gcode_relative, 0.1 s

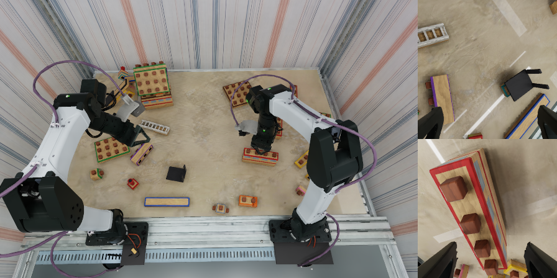R 278 -203 92, -14 -8 -99, 89 -45 -9, 55. L 280 222 188, 17 -52 -84, -62 -72 32, 79. Camera -113 -6 845, 49 0 -87, -2 -100 -1

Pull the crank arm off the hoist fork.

T1 G91 G1 X1.4 Y-3.2 Z3.9 A2.1 B0.2 C-3.2 S69.4
T2 G91 G1 X-3.7 Y-7.8 Z-5.6 A1.9 B0.0 C-3.7 S79.7
